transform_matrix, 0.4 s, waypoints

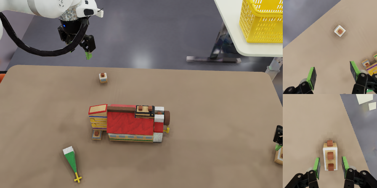R 375 -506 47, -1 0 -100, -42 -91 0, 51. L 678 231 179, 0 1 -100, -46 -89 0, 76. Camera 12 -32 778, 62 3 -78, 4 -100 0
right matrix: 0.908 -0.420 -0.011 0.375 -0.420 -0.908 0.002 -0.506 -0.011 0.002 -1.000 0.047; gripper: 0.051
left matrix: 0.890 -0.455 -0.003 0.678 -0.455 -0.890 0.006 0.231 -0.005 -0.004 -1.000 0.179; gripper: 0.076

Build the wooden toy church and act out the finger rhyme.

right matrix: 0.907 -0.420 -0.008 0.374 -0.420 -0.907 0.005 -0.505 -0.009 -0.002 -1.000 0.021; gripper: 0.052
left matrix: 0.890 -0.456 -0.003 0.678 -0.456 -0.890 0.006 0.231 -0.005 -0.004 -1.000 0.179; gripper: 0.075
